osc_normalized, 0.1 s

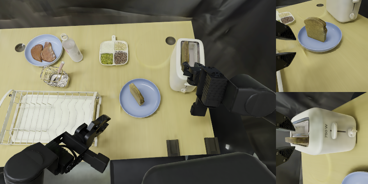R 475 -159 229, 70 -8 -71, 12 99 1, 35. L 276 198 156, 52 -42 -74, -62 41 -67, 29. Camera 154 73 844, 33 -2 -94, -6 -100 0

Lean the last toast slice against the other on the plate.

[0.031, -0.010, -0.027, 0.000, 0.000, 0.000, 0.33, 0.000, 0.000, 0.000, 0.000, 0.000, 0.000, 0.45]
